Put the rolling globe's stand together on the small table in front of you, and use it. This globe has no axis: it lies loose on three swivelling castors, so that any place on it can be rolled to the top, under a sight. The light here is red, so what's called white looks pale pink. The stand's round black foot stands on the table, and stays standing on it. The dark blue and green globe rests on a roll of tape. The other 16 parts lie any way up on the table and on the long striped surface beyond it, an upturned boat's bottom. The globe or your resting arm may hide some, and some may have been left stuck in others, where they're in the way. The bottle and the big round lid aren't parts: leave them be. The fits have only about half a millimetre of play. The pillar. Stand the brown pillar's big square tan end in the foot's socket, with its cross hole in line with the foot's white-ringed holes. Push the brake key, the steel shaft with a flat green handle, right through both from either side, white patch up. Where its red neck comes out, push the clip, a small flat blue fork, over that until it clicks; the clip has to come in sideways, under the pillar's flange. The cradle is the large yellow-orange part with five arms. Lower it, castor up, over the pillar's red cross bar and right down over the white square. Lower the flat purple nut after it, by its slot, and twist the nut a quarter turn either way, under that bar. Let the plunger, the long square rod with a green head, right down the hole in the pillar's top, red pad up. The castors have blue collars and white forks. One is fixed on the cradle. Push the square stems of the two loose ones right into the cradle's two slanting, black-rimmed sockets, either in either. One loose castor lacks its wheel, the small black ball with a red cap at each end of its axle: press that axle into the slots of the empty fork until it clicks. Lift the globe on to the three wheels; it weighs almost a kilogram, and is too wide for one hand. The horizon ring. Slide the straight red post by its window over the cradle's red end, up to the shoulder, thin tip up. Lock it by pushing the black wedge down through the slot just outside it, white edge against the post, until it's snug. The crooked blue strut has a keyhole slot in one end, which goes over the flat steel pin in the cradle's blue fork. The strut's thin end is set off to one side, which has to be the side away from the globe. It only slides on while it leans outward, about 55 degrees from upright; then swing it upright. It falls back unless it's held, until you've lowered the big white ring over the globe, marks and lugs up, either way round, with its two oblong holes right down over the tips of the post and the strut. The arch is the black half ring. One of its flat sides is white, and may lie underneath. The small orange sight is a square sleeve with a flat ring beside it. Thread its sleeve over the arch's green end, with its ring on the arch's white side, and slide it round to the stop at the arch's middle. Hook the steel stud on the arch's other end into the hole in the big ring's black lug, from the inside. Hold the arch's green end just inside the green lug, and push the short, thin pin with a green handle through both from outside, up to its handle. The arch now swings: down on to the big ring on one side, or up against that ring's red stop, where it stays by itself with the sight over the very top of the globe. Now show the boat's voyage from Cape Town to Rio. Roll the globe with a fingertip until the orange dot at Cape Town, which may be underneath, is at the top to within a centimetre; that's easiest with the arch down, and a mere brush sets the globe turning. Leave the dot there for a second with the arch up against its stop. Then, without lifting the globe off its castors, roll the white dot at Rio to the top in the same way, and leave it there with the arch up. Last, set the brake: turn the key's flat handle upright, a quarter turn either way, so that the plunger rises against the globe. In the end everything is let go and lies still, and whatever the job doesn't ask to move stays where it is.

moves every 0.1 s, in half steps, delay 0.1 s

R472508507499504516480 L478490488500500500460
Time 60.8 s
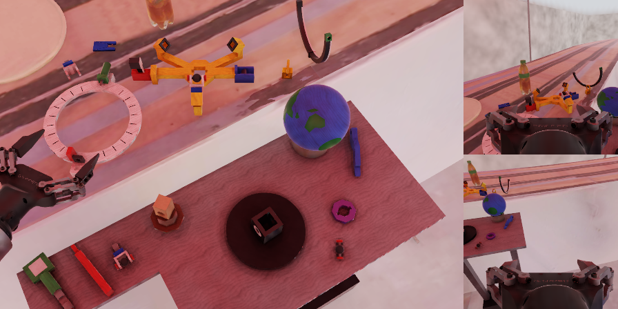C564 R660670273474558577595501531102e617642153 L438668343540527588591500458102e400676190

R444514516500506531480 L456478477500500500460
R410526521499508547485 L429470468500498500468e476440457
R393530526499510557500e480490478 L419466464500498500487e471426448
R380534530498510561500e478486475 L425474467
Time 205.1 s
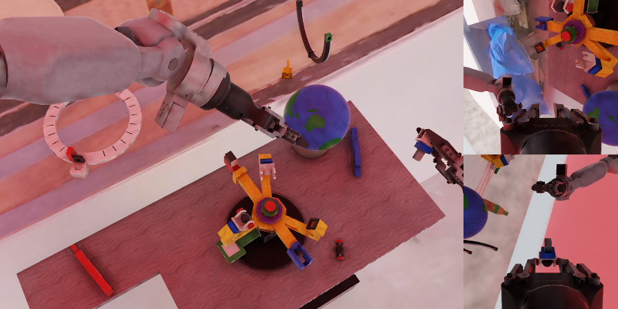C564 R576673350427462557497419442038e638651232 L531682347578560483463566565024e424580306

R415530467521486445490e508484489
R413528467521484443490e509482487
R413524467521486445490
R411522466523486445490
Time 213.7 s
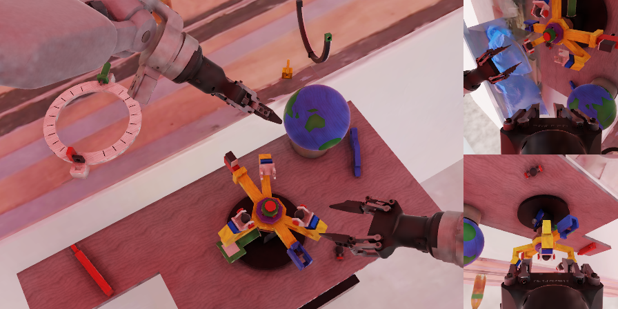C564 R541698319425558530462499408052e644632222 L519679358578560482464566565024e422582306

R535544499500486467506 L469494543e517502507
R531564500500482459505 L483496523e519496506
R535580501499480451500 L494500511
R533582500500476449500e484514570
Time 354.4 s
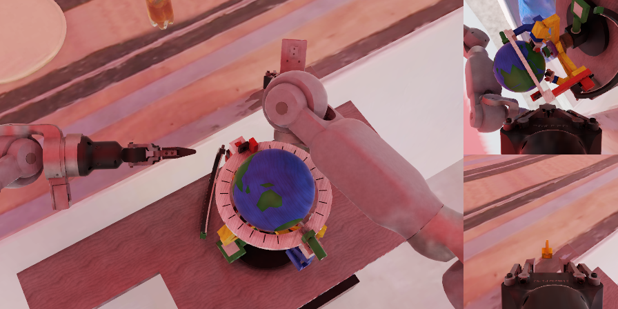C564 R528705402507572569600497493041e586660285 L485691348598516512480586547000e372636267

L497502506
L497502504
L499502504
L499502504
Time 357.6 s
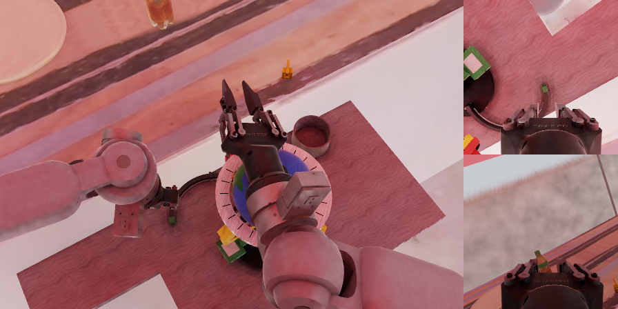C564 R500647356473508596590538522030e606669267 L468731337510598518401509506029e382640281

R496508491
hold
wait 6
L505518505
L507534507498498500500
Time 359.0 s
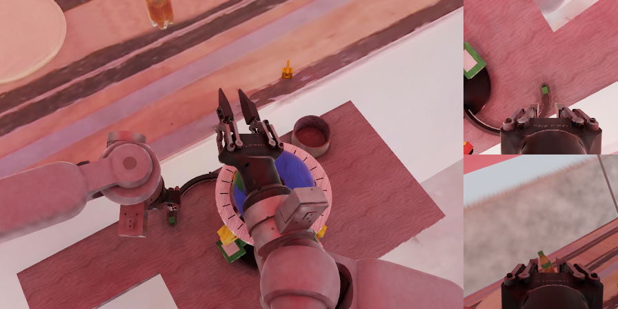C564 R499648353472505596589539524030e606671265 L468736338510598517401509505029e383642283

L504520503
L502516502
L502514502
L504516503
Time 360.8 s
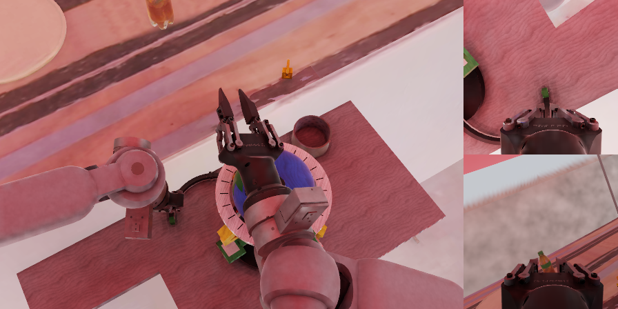C564 R500648353472504596589539524030e607671263 L468743339510598517400509504010e384644283

R563546459508504491500 L450454454
R575556451508506491500 L438458441
R584562445508508491500e566504391 L423466424
R586566443510506490500e562498382 L420468419
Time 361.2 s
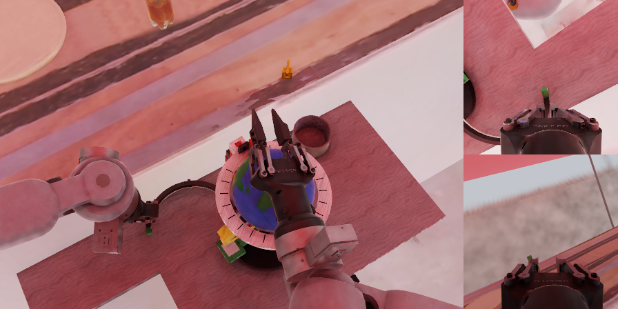C564 R511653347476498597591534523030e617670253 L458736332509598517400509503010e376637274

R593568443510508490500 L427472425
R594570445508508489500 L440474433
R590568444508508489500 L462464452
R594568445510508490500e538466401 L478456465498500498491
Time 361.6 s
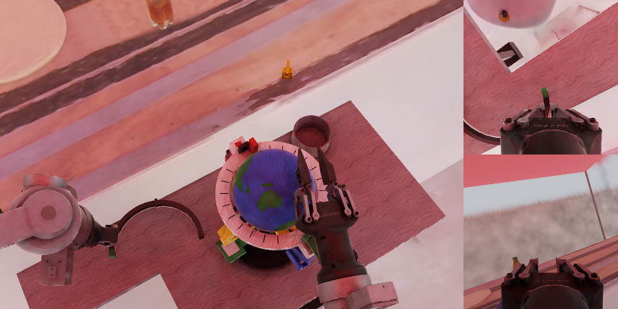C564 R532664335482488598595524521030e630666229 L442730317509598517400509504010e366622255

R590568448508508489500e528470408 L503432486
R591568452506510489500 L511414498499498496491
R573552461508508491500 L521390506499498494491
R561548469505506493500 L521378506499498496491
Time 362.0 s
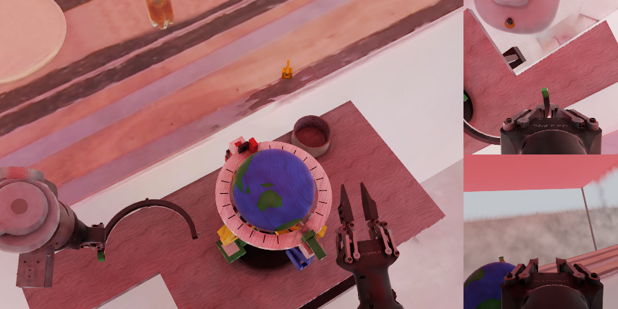C564 R549674325486480597597517518030e636659214 L441716313512598515401512501010e364617248

R541534488503504494500 L522370510501498494491
R532526504501504494500e498502479 L523372509501498494491
R515506527e492516490 L518372510501496496491
R505498546 L522372510501496494491
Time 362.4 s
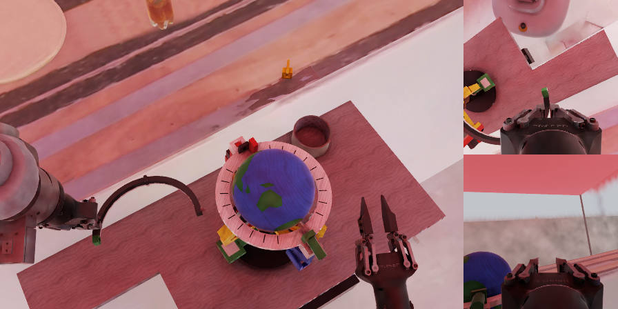C564 R557679324487478597598512516030e637657210 L446691313515598512401515498010e364616246

R496490550 L528378516505494487491
R496492530 L518428514504496489491
R498498510e493512495 L502476509
Re494510491
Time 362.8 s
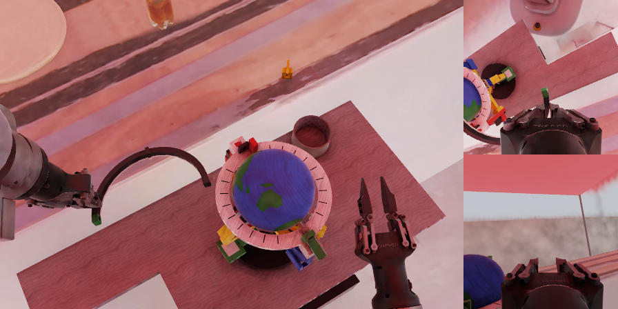C564 R557677331487477597598512516030e635660211 L450673315521597514403522495010e365618249

R502506500
R500506500
R500506500
R500506500
R500506498
R500506498
R498504500
R500504500
R500504500
R500504500
R500504500
R500504500
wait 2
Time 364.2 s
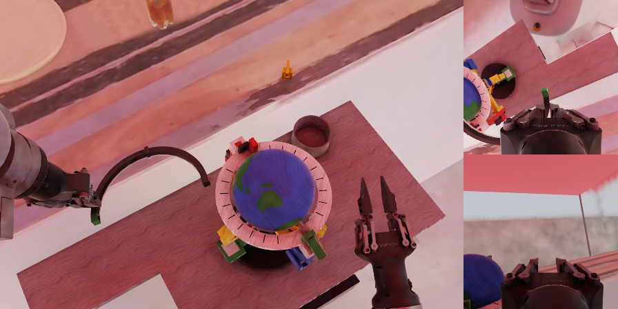C564 R557677331488478597598512515030e635660210 L450673315521597514403522496010e365618250

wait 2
R501506476 L526490503497494493491
R503512454 L552482506492486486491
R503516456 L581472512488482479491
R501512472e497500473 L595466512483478474491
R498498508e491514486 L605462514481476472491
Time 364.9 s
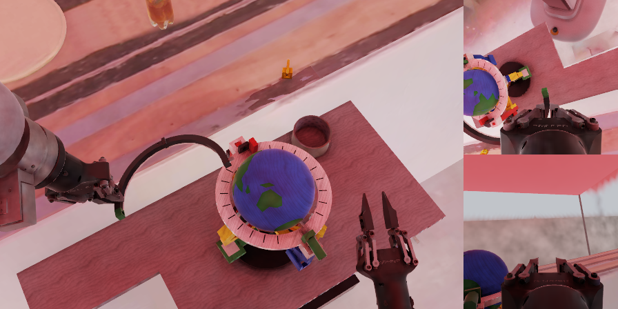C564 R557679325488478597598512515030e636659207 L459670316529595511406530486010e366620256

R497490536 L609460517481474470491
R497482548 L613460518482474468491
R495482546 L613460518484472468491
R497488528e489520504 L613468516482472468491
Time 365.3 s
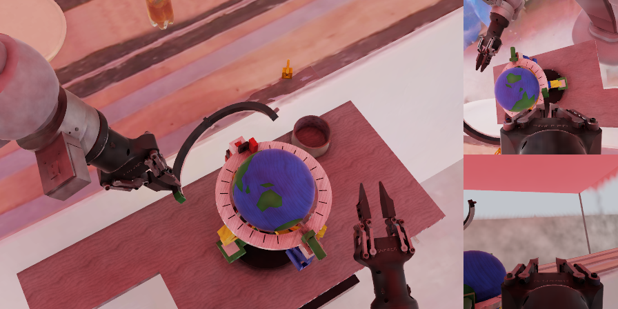C564 R556679331488479597598512515030e634662207 L484661319550587505421548461010e373623272

R500492510e489514492 L615476514482474468491
L613490514480474468491
L616498512480472468491
L614512512479472470491
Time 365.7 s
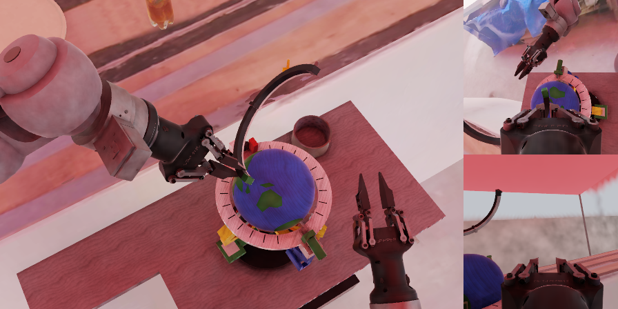C564 R556677333488478597598512515030e632664207 L508656322568573507444558440010e379627281

L615518508479474470491
L615528506479476470491
Re492510488 L613532506481476470491
Re492512488 L611538503479476470491e559588530
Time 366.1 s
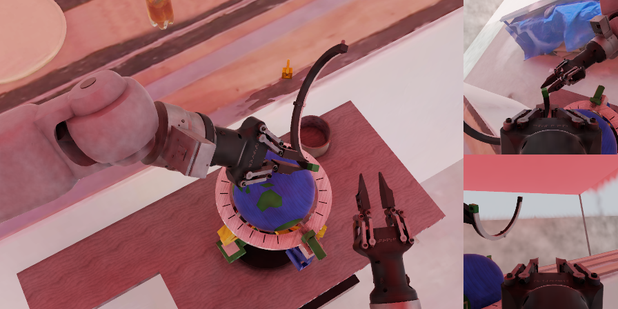C564 R556678333488478597598512515030e632664207 L528658326580559512468559425010e385634288

L611536503479476470491e569598524
L599530505481478472491
L586524509484480477491
L564520506489484484491
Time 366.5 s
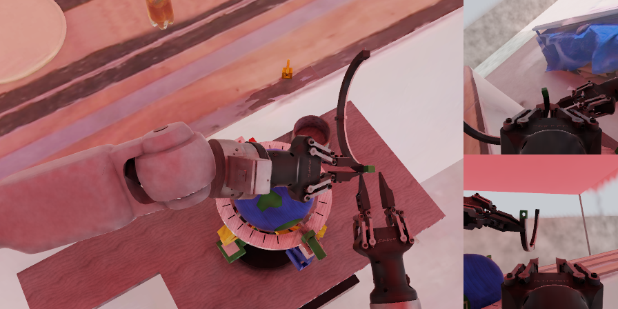C564 R556678333488478597598512515030e631666205 L553665328589541521497551414010e398653293

L548516503490488488491
Re494508491 L524510503495494493491
Re494508491 L508504500e503496505
Le497488507
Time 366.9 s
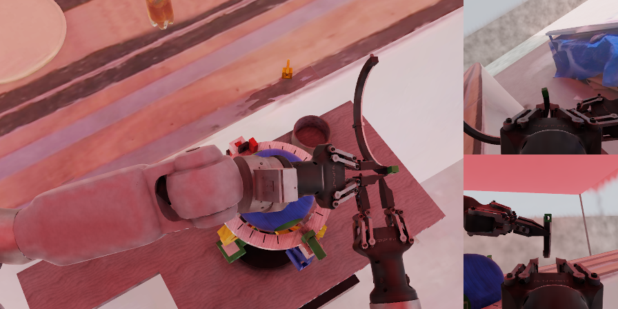C564 R556678333488478597598512515030e631666204 L561667329590535525507546411010e405661293

hold
hold
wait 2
R497496518
R495494534
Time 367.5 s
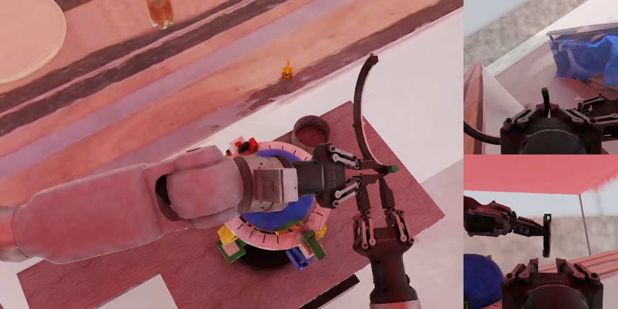C564 R556678333488478597598512515030e631667204 L561667329590535525507546412010e405660294

R500490531
R501492525e487518504
R499496524e485520501
R502498523
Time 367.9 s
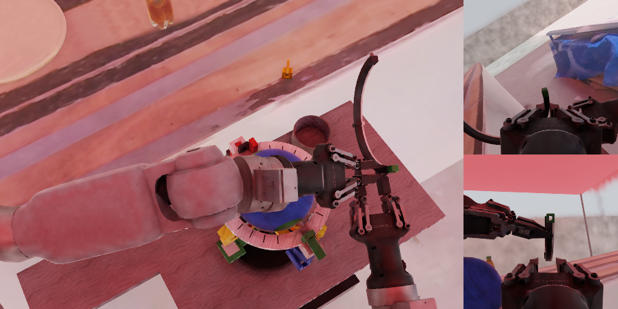C564 R555676339487478597598512516030e629670206 L561667329590535525507546412010e405660294

R503498517
R501496515
R502496513
R501498515
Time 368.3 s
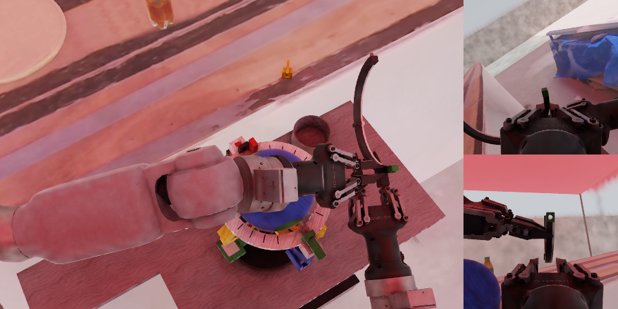C564 R555676342487478597598512515030e627672207 L561667329590535525507546412010e405660294

R501496515e490514500
R501496515e488514500
R504500509
R504502503500502500470
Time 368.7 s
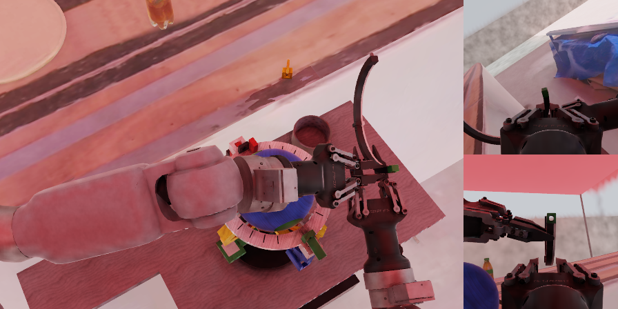C564 R554675344487478597598512516030e626674208 L561667329590535525507546412010e405660294

R504502501500500500470
R502502500500500500480
R498502500500500500489
R498502500500500500489
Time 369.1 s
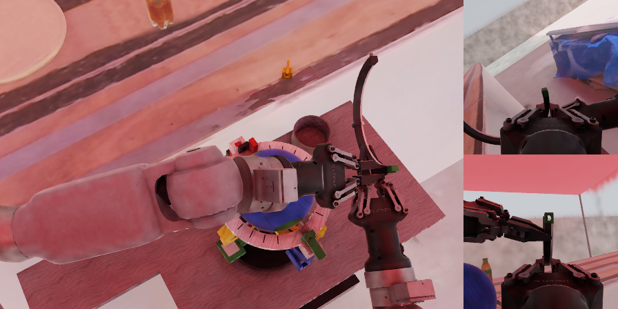C564 R555675344488478597598512515012e626674208 L561667329590535525507546412010e405660294

R498502500500500500489
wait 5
L500500500500500500515
L500500500500500500515
L500500500500500500513
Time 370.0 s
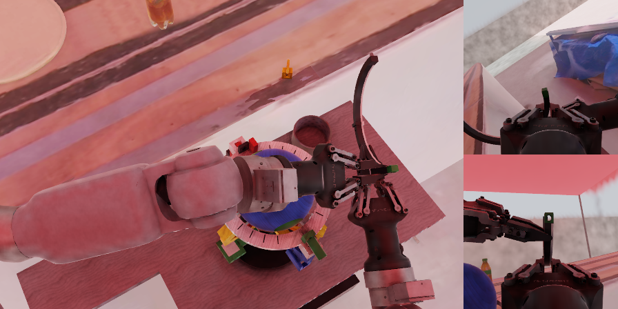C564 R555675344488477597598512515012e625674208 L561667329590535525507546412011e405660294

hold
hold
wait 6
R496494497497496507490 L477492493
R489488494493490513490 L452482487
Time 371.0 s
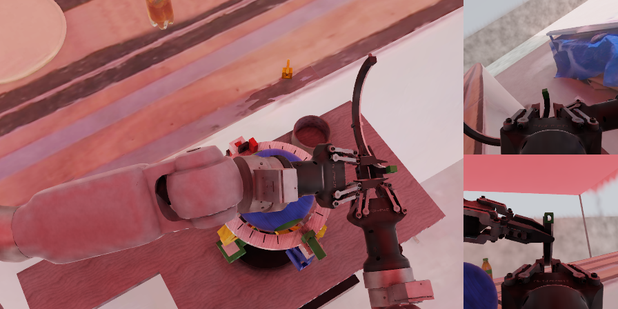C564 R555675344488477597598512515012e625674208 L561667329590535525507546412023e405660294

R487482493498490512490 L437476488491498494500
R491482494500494508490 L439474490482496486500
R494490497 L444480503473494481500e441482450
R496492499 L453484511466492475500e448486451
